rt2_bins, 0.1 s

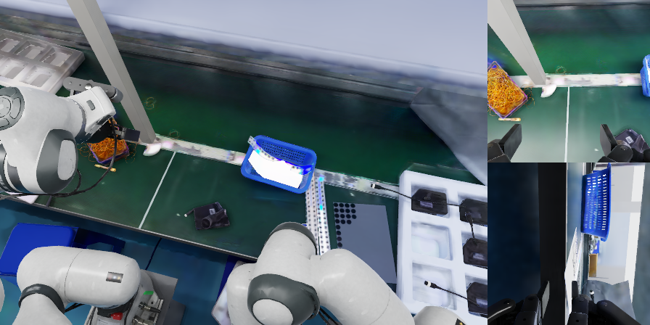R 145 -139 3, 99 -1 -14, 14 0 99, 30. L 349 413 394, 49 -1 -87, -2 -100 0, 89. Camera -25 -12 1076, 47 12 -88, 24 -97 0

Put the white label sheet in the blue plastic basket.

0 130 128 128 128 125 129 185 128 128 128 128 128 128 0
